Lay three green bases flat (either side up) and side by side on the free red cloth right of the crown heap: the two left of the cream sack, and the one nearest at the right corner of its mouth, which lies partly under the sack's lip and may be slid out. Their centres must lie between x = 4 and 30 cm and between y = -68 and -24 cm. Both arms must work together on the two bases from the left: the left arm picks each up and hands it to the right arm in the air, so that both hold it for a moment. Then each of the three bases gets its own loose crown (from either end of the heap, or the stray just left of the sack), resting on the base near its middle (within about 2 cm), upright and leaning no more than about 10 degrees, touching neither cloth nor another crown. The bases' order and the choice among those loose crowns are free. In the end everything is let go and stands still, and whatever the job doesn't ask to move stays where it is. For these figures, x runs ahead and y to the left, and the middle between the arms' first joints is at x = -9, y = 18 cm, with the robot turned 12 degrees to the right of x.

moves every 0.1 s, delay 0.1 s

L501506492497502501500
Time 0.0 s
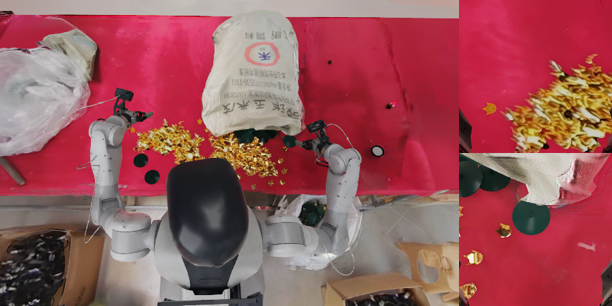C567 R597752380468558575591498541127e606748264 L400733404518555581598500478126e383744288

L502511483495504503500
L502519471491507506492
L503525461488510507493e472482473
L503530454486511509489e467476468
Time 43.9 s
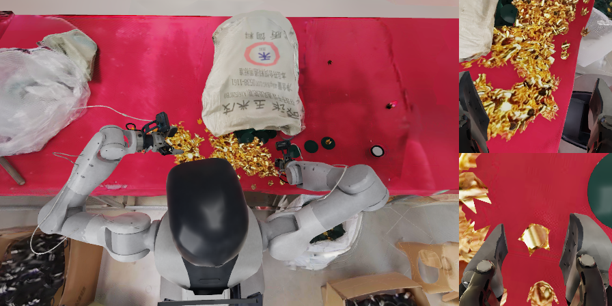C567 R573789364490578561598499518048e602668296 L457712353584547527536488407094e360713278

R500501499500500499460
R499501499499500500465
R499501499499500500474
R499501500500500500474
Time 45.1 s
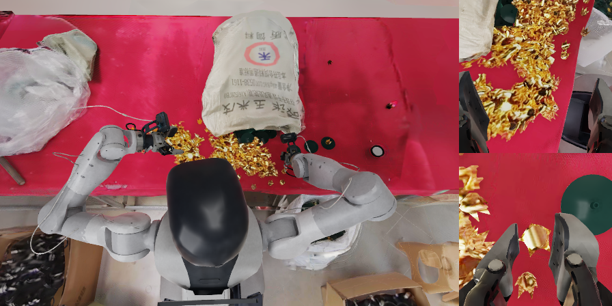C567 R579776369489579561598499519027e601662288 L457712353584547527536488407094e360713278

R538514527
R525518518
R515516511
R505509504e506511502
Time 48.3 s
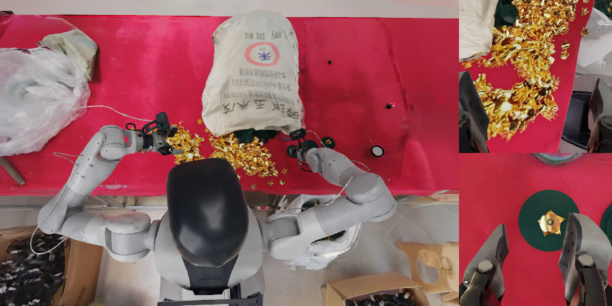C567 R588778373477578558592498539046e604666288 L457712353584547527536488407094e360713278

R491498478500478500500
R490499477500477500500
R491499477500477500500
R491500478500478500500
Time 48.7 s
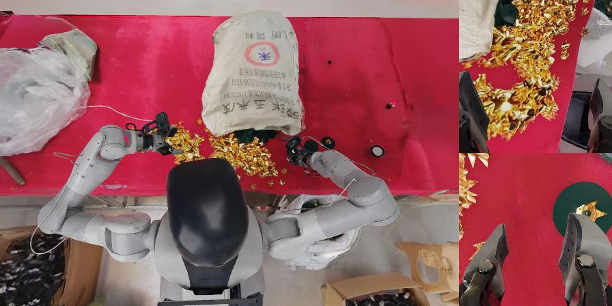C567 R583778363458578546572498569046e605666285 L457712353584547527536488407094e360713278

R491500480500478500500e509510492
R489504479500481500500e510511492
R487505480501484501500
R489507482500489501500
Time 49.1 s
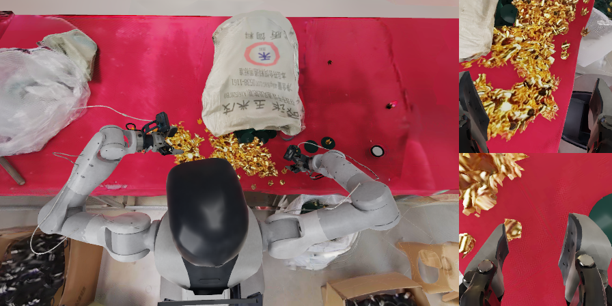C567 R578779354447579531548498588046e608669283 L457712353584547527536488407094e360713278

R492509486500493501500
R496506492500497500500
R498502497
hold
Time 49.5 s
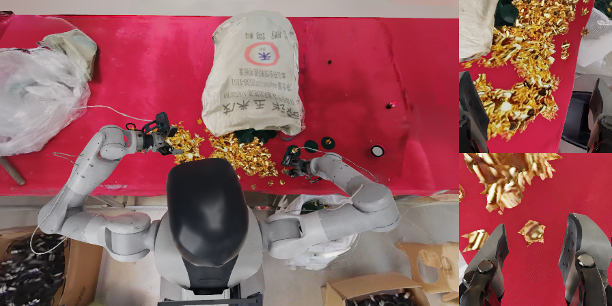C567 R575782350443578526539498592046e610671282 L457712353584547527536488407094e360713278

hold
hold
R500508499
R499515498
R499517498
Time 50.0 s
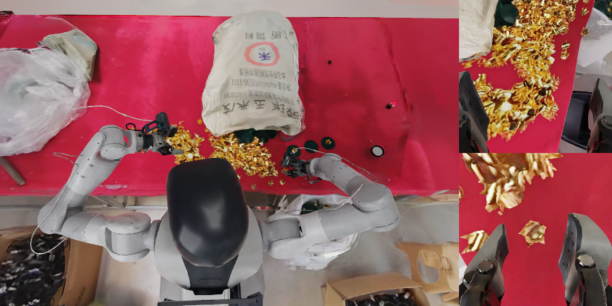C567 R575782350444578526540498592046e610671282 L457712353584547527536488407094e360713278

R499515499
R500510500
R500506500
R500502502500500500460
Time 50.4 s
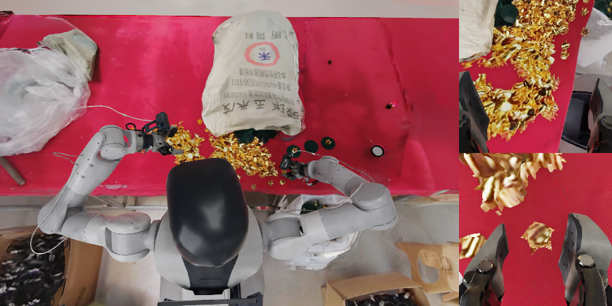C567 R575789349444578526540498592046e612676283 L457712353584547527536488407094e360713278

R500501501500500500460
R500500501500500500466
R500500500500500500474
R500500501500500500474
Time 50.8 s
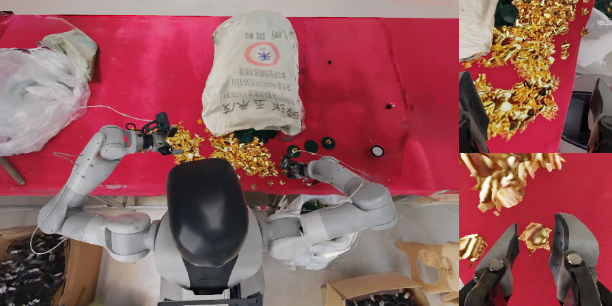C567 R575789349444578526540498592027e612676284 L457712353584547527536488407094e360713278

R500500501500500500474
R500489500
R500478500
R507468507
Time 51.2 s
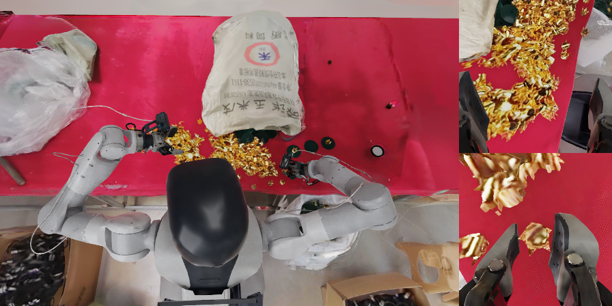C567 R575787349444579526540498592027e611675283 L457712353584547527536488407094e360713278

R513464512
R528476525
R538491534
R546499542
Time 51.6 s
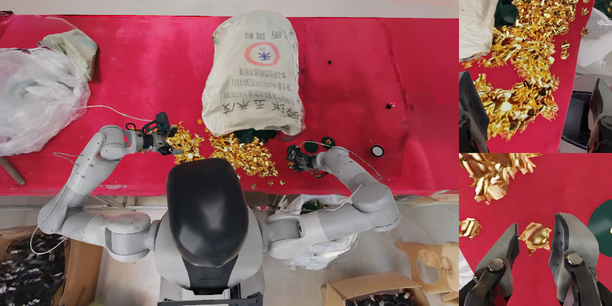C567 R582776355443578525539499592027e609671283 L457712353584547527536488407094e360713278

R548500546
R550501547
R549502546
R544509540e462527571
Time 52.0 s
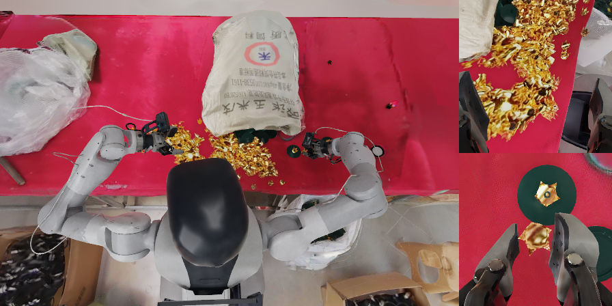C567 R601775373442577526540498592027e609683295 L457712353584547527536488407094e360713278

R541519533498499497490e456549571
R532526518497499496490e468557548
R521528509497498495490e478556529
R511520500497498495490
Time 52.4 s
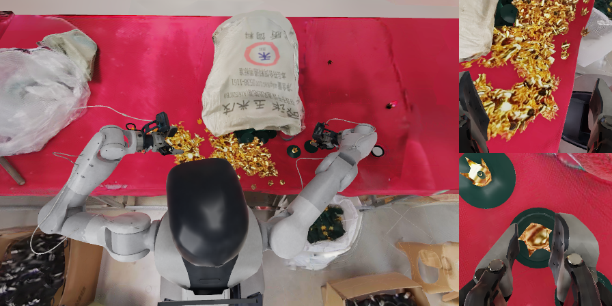C567 R612777385441575529541497591027e597696316 L457712353584547527536488407094e360713278

R507512494497498496490
R502502499
hold
hold
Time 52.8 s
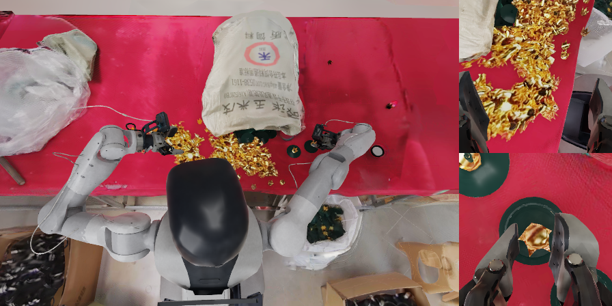C567 R615782386443578526539498592027e594704319 L457712353584547527536488407094e360713278

hold
hold
R499504498
R498509497
R498510498
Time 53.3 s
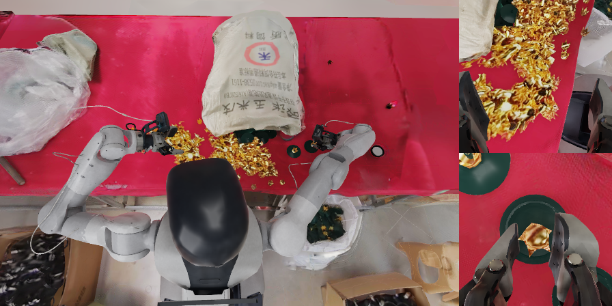C567 R615783385444578526539498592027e594704319 L457712353584547527536488407094e360713278

R498509500
R499506501
R499503501e506501495
R499501501500500500521e505499496
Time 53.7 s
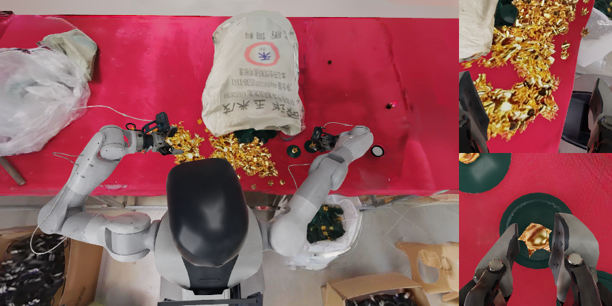C567 R615787384444579525539498592027e594706319 L457712353584547527536488407094e360713278

R497498504501501502521
R498499502501500501518
R500501500500500499505
hold
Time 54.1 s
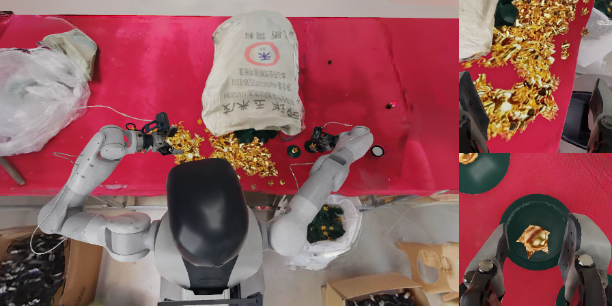C567 R615787384444579526540498592046e595706318 L457712353584547527536488407094e360713278

R498498502
hold
R500490501
R500480500
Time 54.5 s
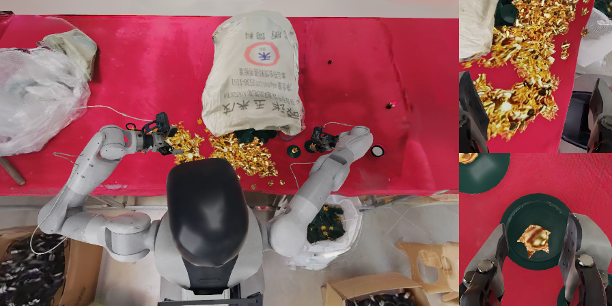C567 R615787385444579526540498592046e595706318 L457712353584547527536488407094e360713278

R502468497500504500511
R503461493500508500511
R504456487500516500535
R505456481500522500529e495427473
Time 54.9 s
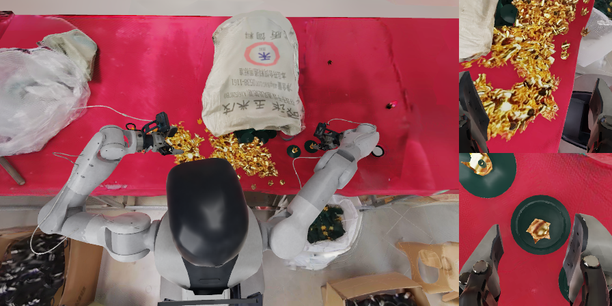C567 R615774383447579531548498588061e594689316 L457712353584547527536488407094e360713278

R505461478500521501537e491439474
R503466480500518501523
R504478484499512500521
R504486488499508499511
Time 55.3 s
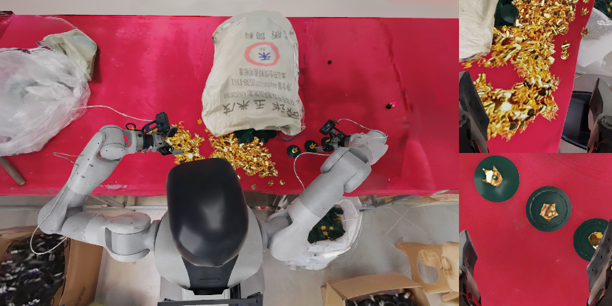C567 R617759376456578545570498572104e590667309 L457712353584547527536488407094e360713278

R503495492500505500506
R502498496
R502501497
R501501498
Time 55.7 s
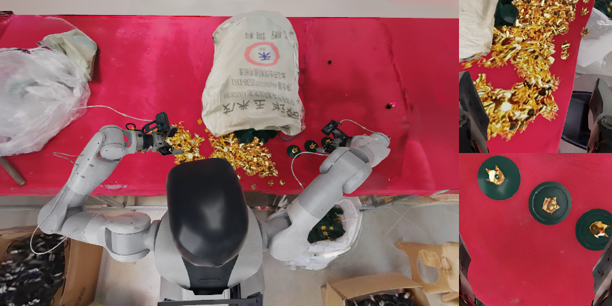C567 R618756374459578547573498568111e588663307 L457712353584547527536488407094e360713278

R501500498
R501500498
hold
hold
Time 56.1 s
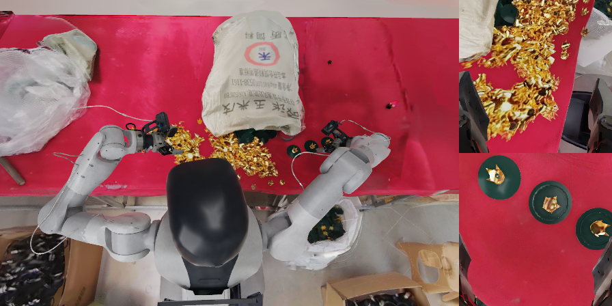C567 R618756374459578547574498568111e588663307 L457712353584547527536488407094e360713278

hold
hold
hold
hold
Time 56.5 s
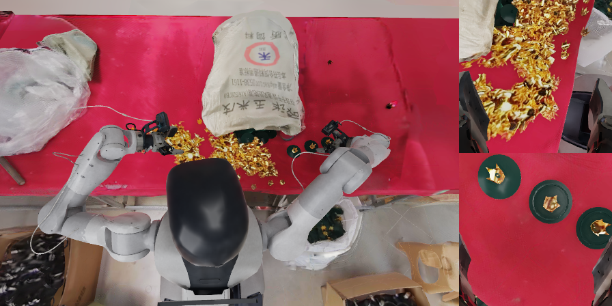C567 R618756374459578547574498568111e588663307 L457712353584547527536488407094e360713278

hold
hold
hold
hold
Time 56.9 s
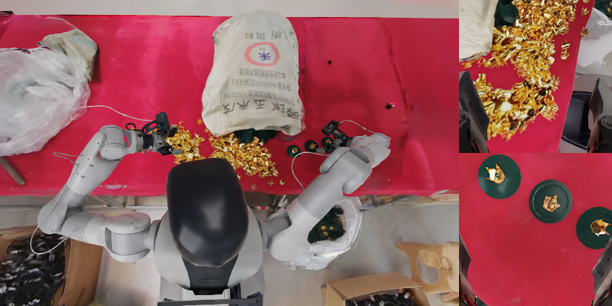C567 R618756374459578547574498568111e588663307 L457712353584547527536488407094e360713278

hold
hold
hold
hold
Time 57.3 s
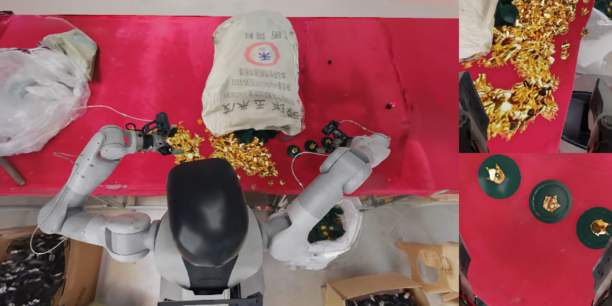C567 R618756374459578547574498568111e588663307 L457712353584547527536488407094e360713278

done
